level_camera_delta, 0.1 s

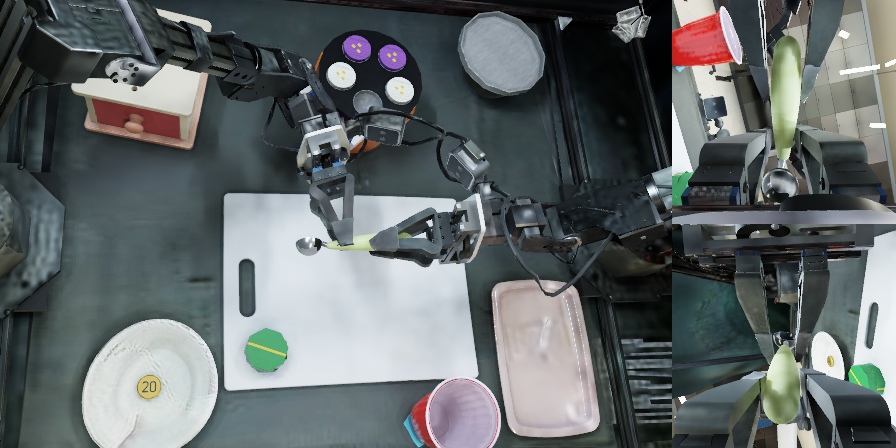R 206 664 206, -97 23 -8, 23 97 0, 23. L 167 674 212, 31 -4 -95, -22 -98 -3, 16. Camera 854, 22 92 32, 97 -23 0

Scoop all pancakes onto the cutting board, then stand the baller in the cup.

R501498501499501501487 L500499501500499499488
